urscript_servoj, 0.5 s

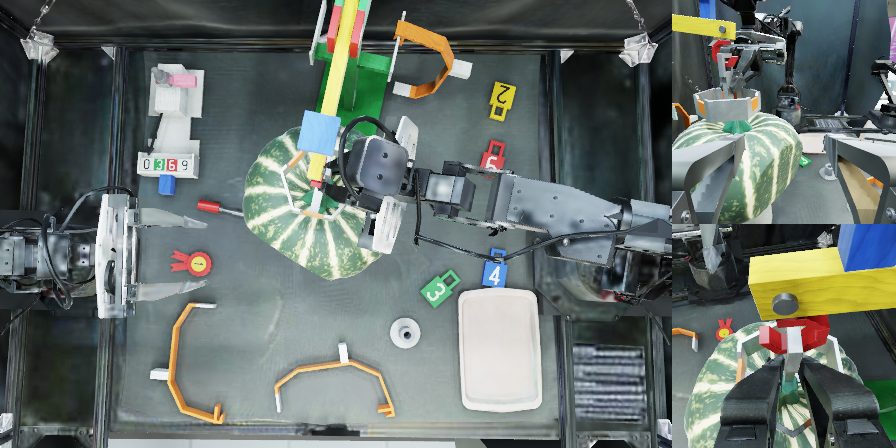R joints -11 -9 15 -4 23 4, 104 16 314, 20 85 -49, 98 -22 1, 8. L joints 3 -55 69 3 -15 -3, 10 172 295, 2 -100 1, -100 -2 2, 63. Camera 0 -2 853, 9 0 -100, 1 -100 0
servoj([-0.2005, -0.1593, 0.2614, -0.0673, 0.3949, 0.0639]) # right
rq_move(223) # right
servoj([0.0475, -0.9573, 1.2078, 0.0464, -0.2631, -0.0490]) # left
rq_move(0) # left

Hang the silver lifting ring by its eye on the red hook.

servoj([-0.1730, -0.1579, 0.2467, -0.1360, 0.3790, 0.1259]) # right
rq_move(255) # right
